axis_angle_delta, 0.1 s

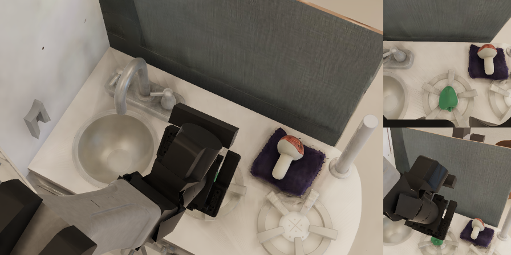R 263 -33 109, 66 1 -75, 3 -100 1, 65. Camera -4 -167 971, 37 20 -91, 47 -88 0

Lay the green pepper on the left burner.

position: 0.3 -0.2 0.5; rotation: -0.14 -0.03 0.99 0.5; gripper: 6.6
